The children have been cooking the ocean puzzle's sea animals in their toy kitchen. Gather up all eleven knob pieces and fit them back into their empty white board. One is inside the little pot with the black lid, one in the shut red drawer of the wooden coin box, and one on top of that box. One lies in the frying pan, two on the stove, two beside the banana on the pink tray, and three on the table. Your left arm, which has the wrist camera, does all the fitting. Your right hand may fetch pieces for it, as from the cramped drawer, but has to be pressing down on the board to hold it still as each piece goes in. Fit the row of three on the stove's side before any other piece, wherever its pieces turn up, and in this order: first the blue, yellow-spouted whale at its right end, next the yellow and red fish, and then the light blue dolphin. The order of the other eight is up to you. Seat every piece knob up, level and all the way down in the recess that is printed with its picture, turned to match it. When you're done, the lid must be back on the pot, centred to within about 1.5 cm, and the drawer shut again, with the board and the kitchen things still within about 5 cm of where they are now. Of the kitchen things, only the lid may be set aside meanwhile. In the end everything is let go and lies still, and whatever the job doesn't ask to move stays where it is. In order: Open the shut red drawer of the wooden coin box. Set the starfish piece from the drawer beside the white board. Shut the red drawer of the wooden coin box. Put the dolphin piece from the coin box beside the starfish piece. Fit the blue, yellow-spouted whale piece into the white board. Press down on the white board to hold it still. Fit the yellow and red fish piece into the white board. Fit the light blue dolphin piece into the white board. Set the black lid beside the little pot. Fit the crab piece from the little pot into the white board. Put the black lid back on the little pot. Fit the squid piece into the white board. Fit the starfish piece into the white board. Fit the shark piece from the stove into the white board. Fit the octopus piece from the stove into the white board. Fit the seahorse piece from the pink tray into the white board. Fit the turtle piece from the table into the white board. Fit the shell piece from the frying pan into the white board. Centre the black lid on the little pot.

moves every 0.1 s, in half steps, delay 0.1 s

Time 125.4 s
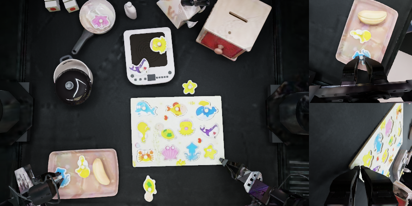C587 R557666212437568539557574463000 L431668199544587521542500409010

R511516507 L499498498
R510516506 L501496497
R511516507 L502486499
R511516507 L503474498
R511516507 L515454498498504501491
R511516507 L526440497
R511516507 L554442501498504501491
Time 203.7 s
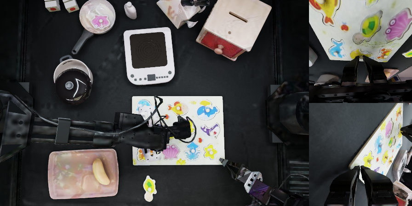C587 R557666212437568539557574463000 L495668235486599500514502401009

R509514508 L496508500498500476492
R510514510 L494508501499500478492
R509514508 L496506500499500487492
R509514508 L495504499500500493492
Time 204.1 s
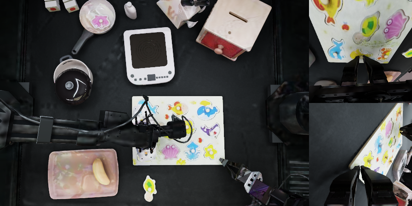C587 R557666212437568539557574463000 L495669235498600498514499401009

R509512508 L495502499
R510514506 L496502500
R509512508 L495502499
R509514508 L495502499
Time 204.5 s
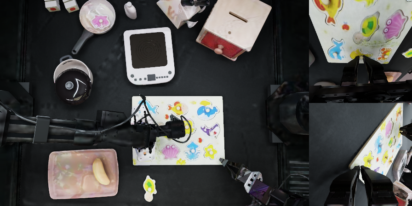C587 R557666212437568539557574463000 L495669235499600498514499401009

R510514510 L495502499
R510514510 L497502499
R509514508 L497502499
R510514510 L497502499
R509514508 L496504500
R511514507 L496502500
R511514507 L496502500
R509514508 L496500500500500500526
R509514508 L496498500500500500526
R510514510 L496488500501500502520
R511514507 L497474499
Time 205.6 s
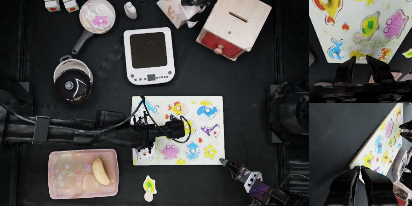C587 R557666212437568539557574463000 L495669235499600499514499401033

R511516507 L499456487500486500500
R509516508 L508440474501474497500
R511518507 L517442442501454495500
R509518508 L519452413501442495500
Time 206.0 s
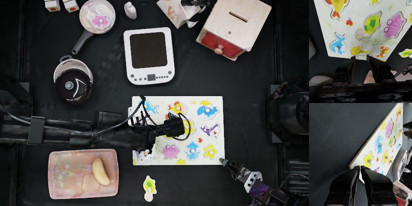C587 R557666212437568539557574463000 L494663233497600499531500405033

R509516508 L521462384503424494500
R509516508 L520472371502412496500
R509516508 L517486370503408498500
R509516508 L517494373502410499500
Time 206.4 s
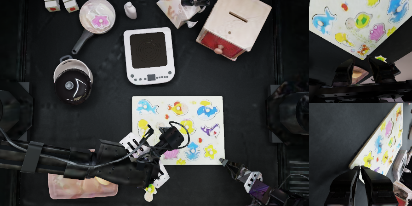C587 R557666212437568539557574463000 L497658213500600500576500435033

R509516508 L515498383502422499500
R509516508 L513500395502432499500
R509516508 L509506416502450499500
R510516506 L507510432502464499500
